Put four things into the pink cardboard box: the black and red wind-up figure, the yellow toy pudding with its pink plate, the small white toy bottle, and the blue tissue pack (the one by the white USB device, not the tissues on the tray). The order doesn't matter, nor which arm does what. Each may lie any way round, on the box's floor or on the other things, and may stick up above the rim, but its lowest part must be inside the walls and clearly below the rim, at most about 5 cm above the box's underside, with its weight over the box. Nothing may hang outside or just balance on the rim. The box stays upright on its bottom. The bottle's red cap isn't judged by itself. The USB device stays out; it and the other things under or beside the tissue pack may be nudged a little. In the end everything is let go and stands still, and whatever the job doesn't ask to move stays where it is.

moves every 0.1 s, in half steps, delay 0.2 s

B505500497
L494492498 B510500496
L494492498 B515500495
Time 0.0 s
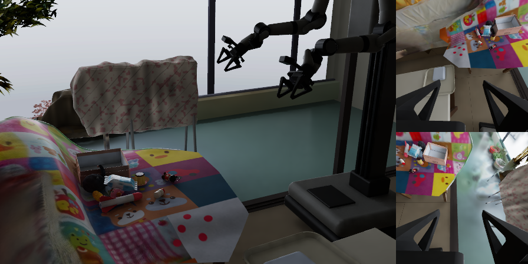C519 R528610789425565487465478591089e642558818 L579609652436565460464521591089e683559705

L496494499 B518500494
L498496499 B520500494
B520500494
B520500494
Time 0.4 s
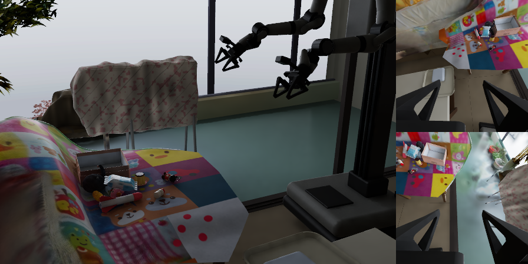C519 R524610790425565488466478591089e639558817 L574609652435565460465521591089e680559704

B520499494
B519499494
B519499494
B519499493
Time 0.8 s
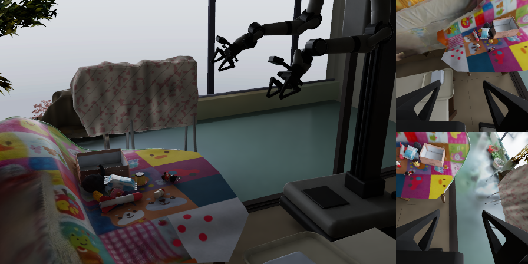C519 R519610790425565489467478592089e635558816 L567609652435565461467521592089e674559702

B520499493
B520499493
B520499494
B520499494
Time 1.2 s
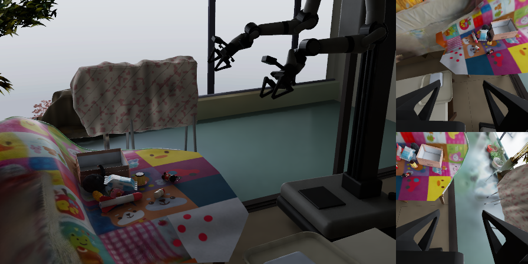C519 R515610791425565490469478592089e631558815 L561609652434565462468521592089e668559701

B519499494
B519499494
B519499494
B520499494
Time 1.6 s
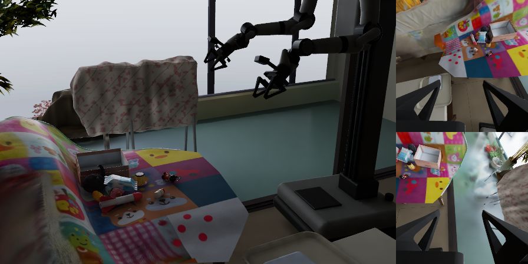C519 R511610791425565491470478593089e626558814 L554609652433565463469521593089e663559699

B520499494
B520499494
B520499493
B520499493
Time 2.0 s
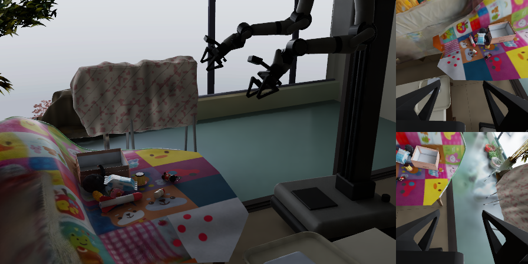C519 R506610792425565492471478593089e622558813 L548609652433565464470521593089e657559698

B520498493
B520498494
B519498494
B519499494
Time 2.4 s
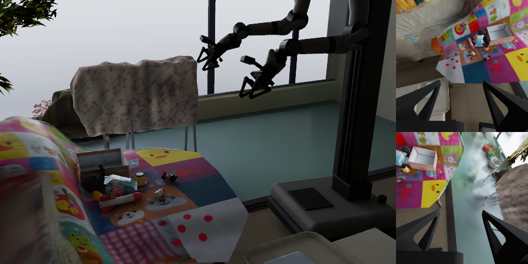C519 R502610793425565494473478594089e618558813 L541609653432565465472521594089e651559697

B519499494
B519499494
B520499494
B520499494
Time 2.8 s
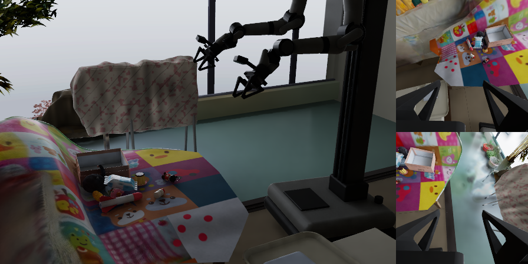C519 R497610794425565495474478594089e614558812 L535609653432565466473521594089e645559696

B520499493
B520499493
B520499493
B520499494
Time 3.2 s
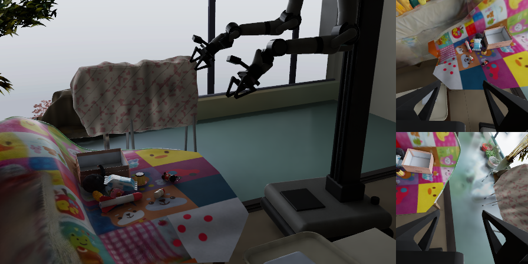C519 R493610795425565496475478594089e610558811 L529609654431565467474521594089e639559695

B520499494
B519499494
B519499494
B519499494
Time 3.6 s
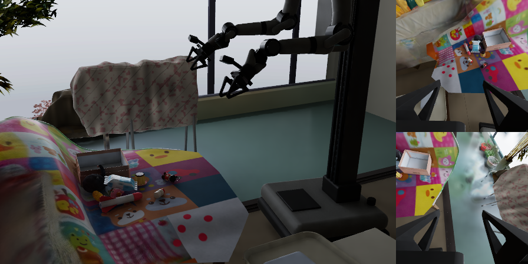C519 R488610796424565497477478595089e605558811 L522609654431565468476521595089e634559694

B520499494
B520499494
B520499493
B520499493
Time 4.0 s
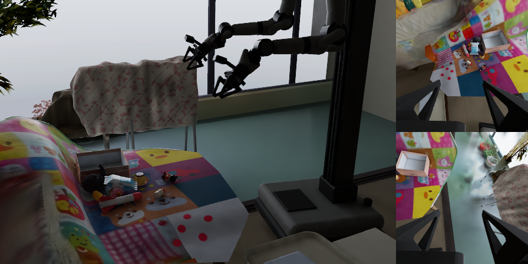C519 R484610797424565498478478595089e601558810 L516609655431565469477521595089e628559693

B520499494
B520499494
B520499494
B519499494
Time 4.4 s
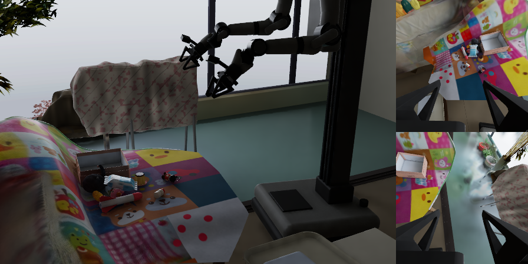C519 R479610798424565499479478595089e597558810 L510609656430565470478521595089e622559692

B519499494
B519499494
B520499493
B520499493
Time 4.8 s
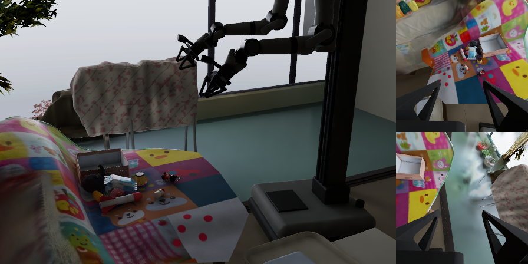C519 R475610799424565500480478596089e593558809 L503609656430565471480521596089e616559691

B520499494
B520499494
B520499494
B520499494
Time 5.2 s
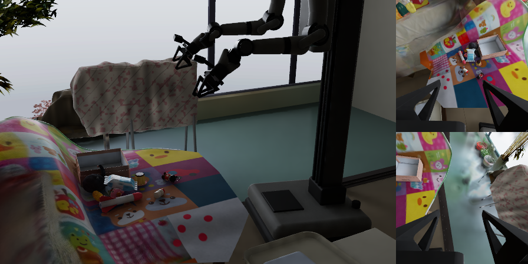C519 R471610801424565501482478596089e588558809 L497609657429565472481521596089e610559691

B520499494
B520499494
B519499493
B519499493
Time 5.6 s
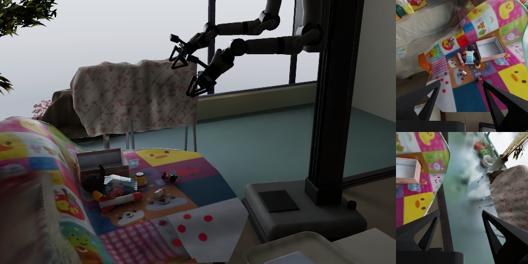C519 R466610802424565502483478596089e584558809 L491609658429565473482521596089e604559690

B519499494
B520499494
B520499494
B520499494
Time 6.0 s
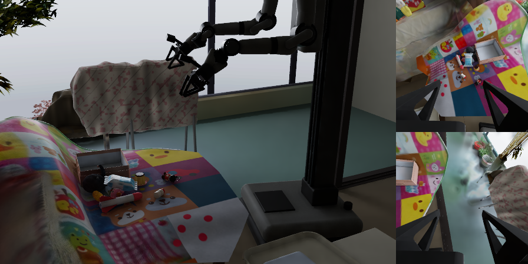C519 R462610804424565503484478596089e580558808 L484609659429565474484521596089e598559689

B520499494
B520499494
B520499493
B520499493
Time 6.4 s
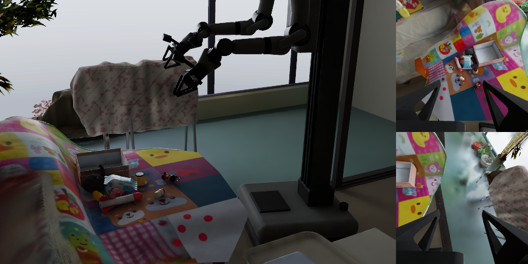C519 R457610805424565504486478596089e575558808 L477609661428565475485521597089e592559689

B520499494
B519499494
B519499494
B519499494
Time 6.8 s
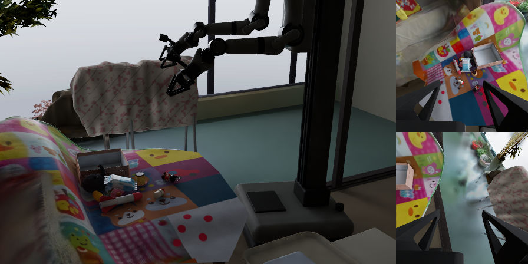C519 R453610806425565505487478597089e572558808 L472609662428565476486521597089e587559689

B520499493
B520499493
B520499494
B520499494
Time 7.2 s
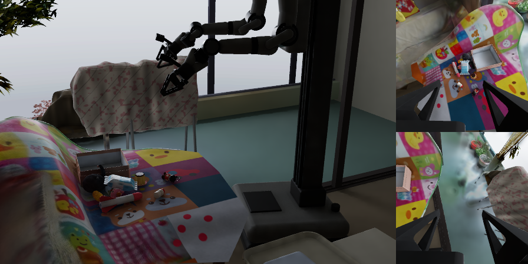C519 R449610808425565506488478597089e567558808 L465609663428565477488521597089e581559688

B520499494
B520499494
B520499494
B520500494
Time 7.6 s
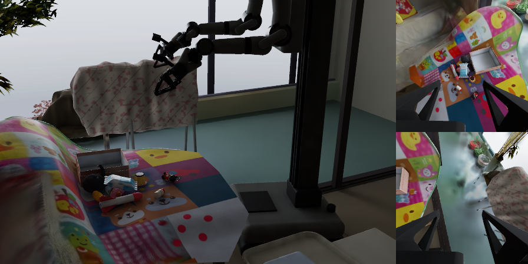C519 R445610810425565507490478597089e563558808 L459609664427565478489521597089e575559688

B520500493
B520500493
B519499494
B519499494
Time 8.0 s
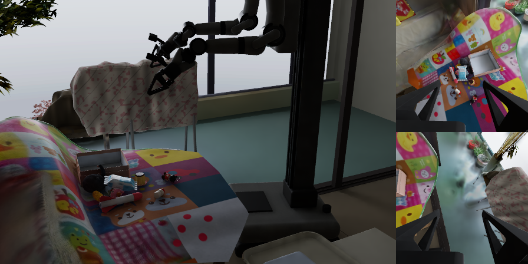C519 R441610811425565508491478597089e559558808 L453609666427565479490521597089e569559688

B519499494
B520499494
B520499494
B520499493
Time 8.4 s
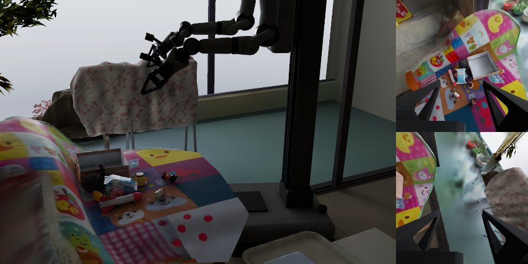C519 R437610813425565509492478597089e555558808 L447609667427565480492521597089e563559688

B520499493
B520499494
B520499494
B520499494
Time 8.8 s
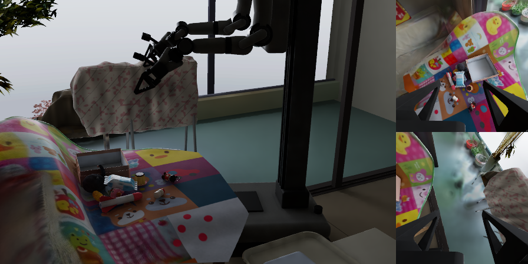C519 R433610815425565510494478597089e550558808 L441609669426565481493521597089e557559688

B520500494
B520500494
B520500493
B520499494
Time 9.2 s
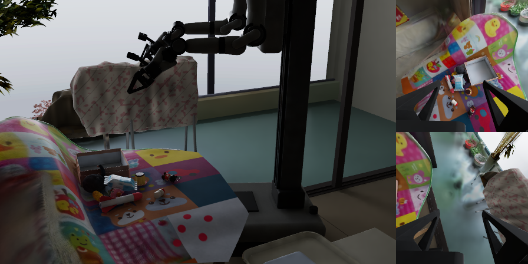C519 R428610817425565511495478597089e546558808 L434609671426565482494521598089e551559688

B520499494
B519499494
B519499494
B519499493
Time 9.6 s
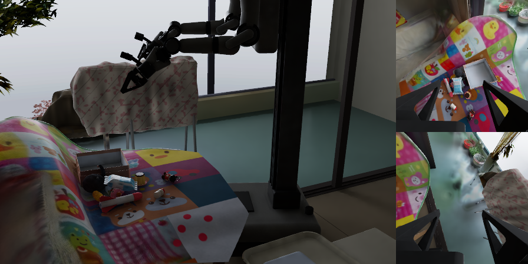C519 R424610818425565512496478597089e542558809 L428609673426565483496521598089e545559688

B520499493
B520499494
B520500494
B520500494
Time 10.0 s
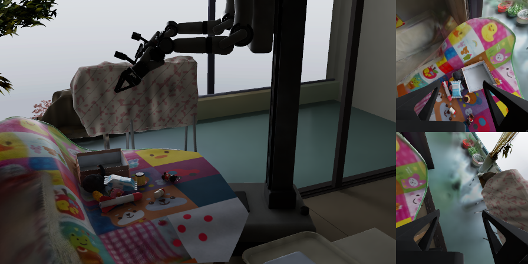C519 R420610821426565513498478597089e538558809 L422609675426565484497521598089e540559689

B520500494
B520499494
B520499493
B520499493
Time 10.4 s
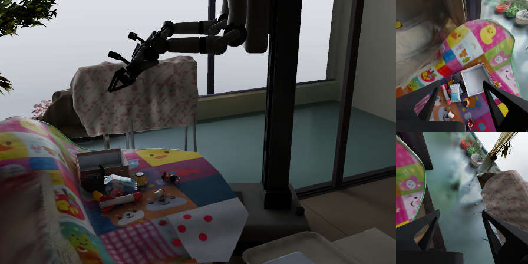C519 R416610822426565514499478597089e533558809 L416609676425565485498521598089e534559689

B520499493
B520499494
B520499494
B520500494
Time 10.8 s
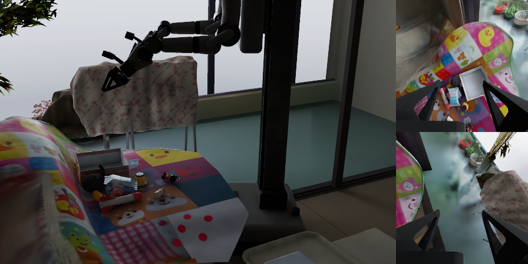C519 R412610824426565515501478597089e529558810 L410609679425565486500521598089e528559689

B519500494
B519500494
B519499494
B520499494
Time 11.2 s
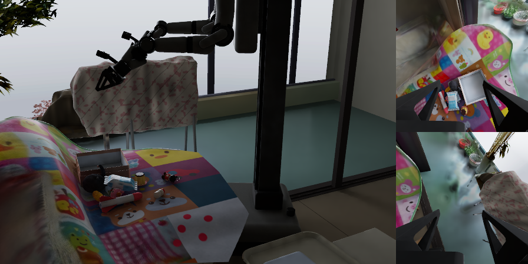C519 R408610827426565516502478597089e525558810 L404609681425565487501521598089e521559690

B515499495
B510500497
B506500499
hold
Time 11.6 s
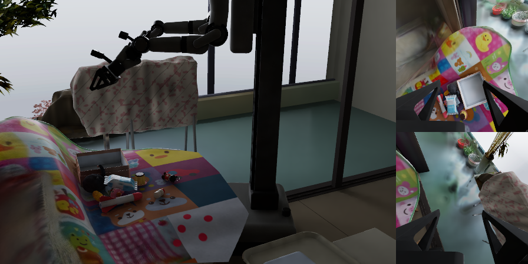C519 R405610828426565517503478597089e522558811 L399609682425565488502521598089e517559690

hold
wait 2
R500530500496502490500 L520520495500504496500
R502562500493502478500 L540538492500510490500
R500556496493502478500 L542540490500510490500
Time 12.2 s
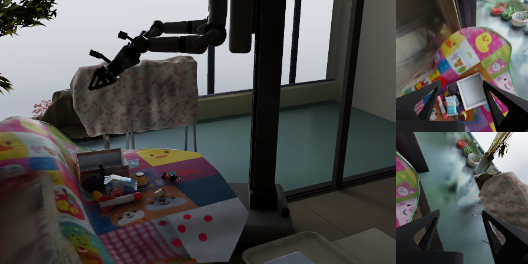C519 R405612829428567518503478597089e519557810 L399609682425565488503521598089e518559689

R494538496493502484500 L550548492500510488492
R490538494493502484500 L552550496501512486492
R494546496493500482500 L556554494499514486500
R494546498491500484500 L560556492499514484496
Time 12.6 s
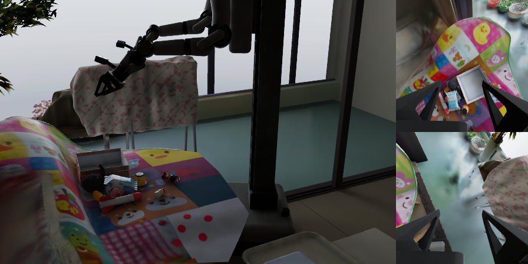C519 R406625829440578516502482598089e511553809 L407617680429570493512521597081e523559685

R490542498491502484500 L560554494499514486500
R488538495493502484500 L556550494500514488500
R481528487494500488500 L556552494502514488495
R482532491494500490500 L558560492501514486495
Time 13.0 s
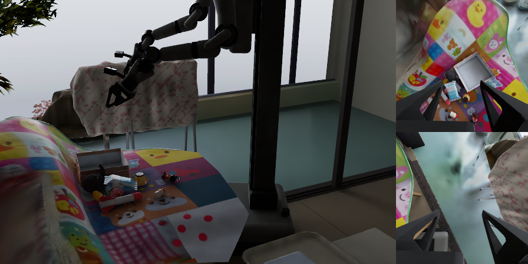C519 R408637830452587513502487599089e499547806 L419627678436577499522520595077e529560680

R496546498493502486500 L562568489499514484500
R502550498493502486500 L562568487499512484496
R493542486494500488500 L559564484499512486500
R489536486494498488500 L557564486499514486500
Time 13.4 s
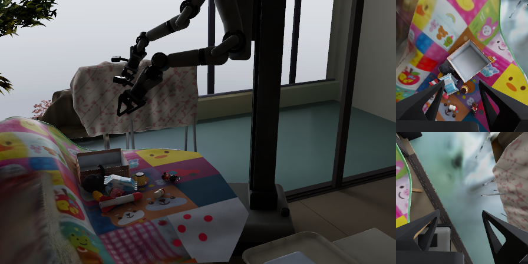C519 R407643831460591511503490599089e491546804 L430636678444582505534517593070e536566673

R494536488494500492500 L562568487499514484495
R490526494498500494500 L538546490500506490495
R492528496498500492500 L538544490498506492500
R494530498496500492500 L546550492500512490500
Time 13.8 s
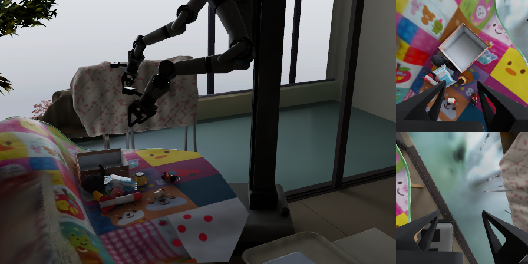C519 R407649829466594508503492600089e487552802 L440646675452587509542514590063e542572666

R494524496496502494500 L536542491500508490500
R494526498498502492500 L542550490500508488495
R492526496496500492500 L544552494500512488495
R492530496496500492500 L551562486497512486500
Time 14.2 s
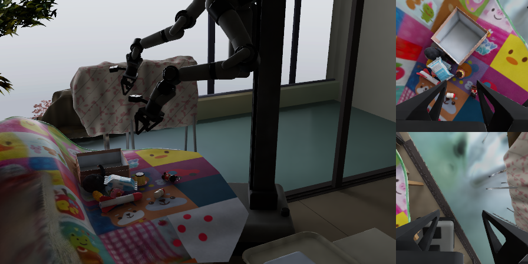C519 R407653829471595507503494600089e486558801 L447652675457590512548512587060e546577661

R494532498496502490500 L560572490499512486500
R496532496496500492500 L558572492501512486500
R490522498496500494500 L534550497502508492500
R490522500498502492500 L528546499502508494500
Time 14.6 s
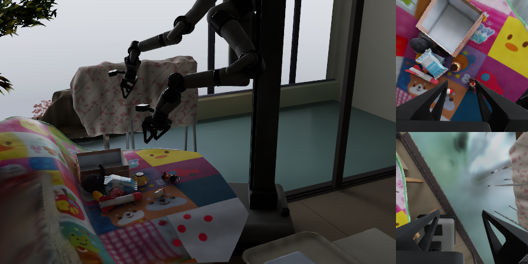C519 R407658829476597504503496600089e484565801 L457662671467593514556508583057e549582657

R492522500498502492500 L540560496500510490500
R496526500498500492500 L548572490500510488500
R496526500498500492500 L550572496501508488500
R494518500 L530548499500506494500
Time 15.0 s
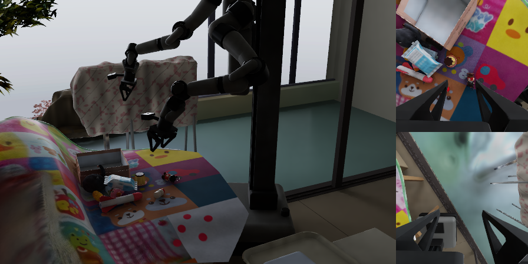C519 R407661828481598502504498600089e482571801 L464671670472595515561505579057e552587654

R494516500498500496500 L520540503500506496500
R494512500 L522542501502506494500
R500514502 L526544497502504492500
R504514502500502496500 L518530495
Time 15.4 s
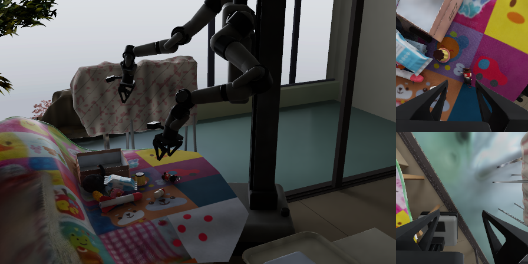C519 R405663828483598501504500600089e481576801 L468678670476596516564503577057e555593652

R502510500 L512522498500504498500
R498510500 L512524499
R498506500 L512520501502504496500
R498504500498500498500 L512518501
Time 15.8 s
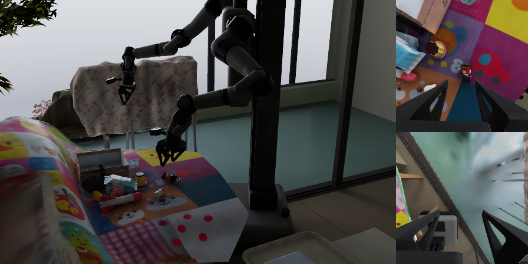C519 R406666828485599502505499600089e481579801 L470682669478596516565502576057e556596652

R498504500 L510518498
R496504500 L510522500500502498500e502512494
R500504502 L508514502e498504492
L504506502
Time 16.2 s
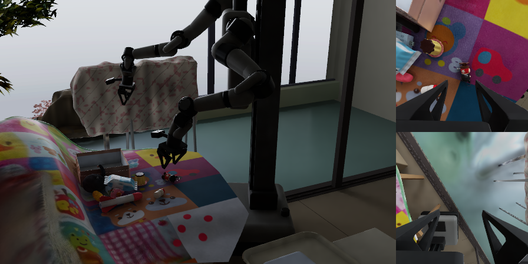C519 R405666828485599501505500600089e480580801 L472685668480597517566501575057e557597651

hold
hold
hold
hold
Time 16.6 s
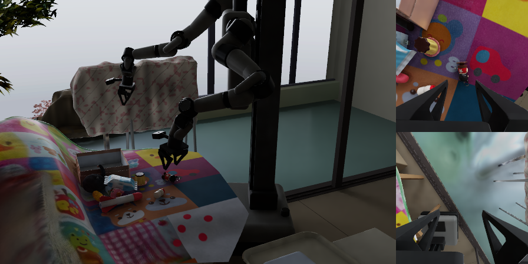C519 R405666828485599501505500600089e480580801 L473685669481597517567500575057e556597651

hold
hold
hold
L504532498500500500495
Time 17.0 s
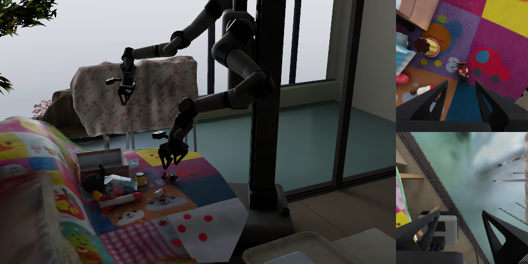C519 R406666828485599501505500600089e480580801 L473685669480597517567500574057e556597651

L510562498498500498495
L510550494
L494534494
L482536493
L490532496500498502464
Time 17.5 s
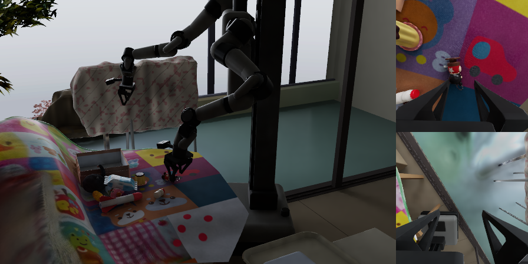C519 R406666828485599501505500600089e480580801 L476696669483597517567499574052e554599652

L492518498500498502464
L496510500500500502479
L498508500500500500489
L500494498498500500489
